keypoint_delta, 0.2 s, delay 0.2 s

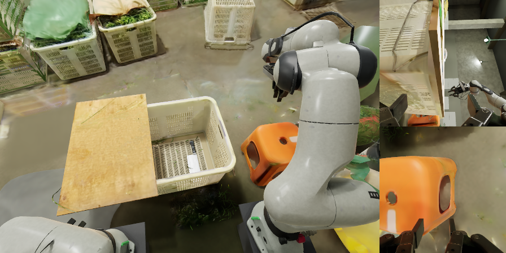R 485 809 712, 4 95 -31, -14 31 94, 40. L -445 860 104, 53 0 85, 1 -100 -1, 88. Camera 1205, 0 84 54, 100 0 0

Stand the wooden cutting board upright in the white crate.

R500500500499502504501499496 L512500520500525500501474500
